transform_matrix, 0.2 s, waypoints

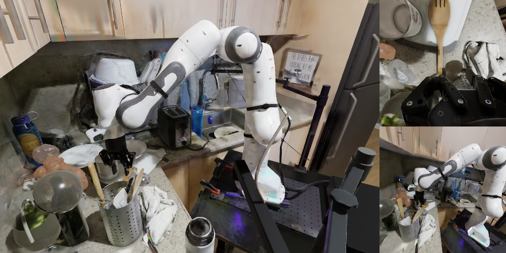R 457 350 298, -1 3 -100, -95 -31 1, 48. Camera -67 775 818, 40 -79 -46, -89 -45 0
matrix: 0.309 -0.951 -0.015 0.457 -0.951 -0.309 0.027 0.350 -0.030 0.005 -1.000 0.298; gripper: 0.048

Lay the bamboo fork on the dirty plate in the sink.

matrix: 0.317 -0.948 0.002 0.486 -0.948 -0.317 -0.001 0.366 0.002 -0.001 -1.000 0.278; gripper: 0.049
